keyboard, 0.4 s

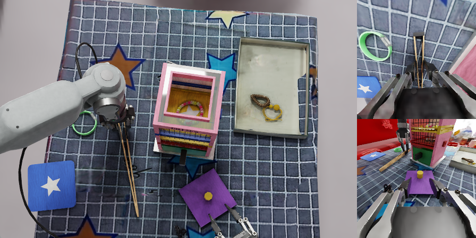R 104 1089 54, -48 42 77, 85 1 52, 49. L -158 1133 285, 2 99 -10, 98 1 22, 25. Camera 1155, 0 96 27, 100 0 0

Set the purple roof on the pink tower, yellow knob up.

L> f4 x25
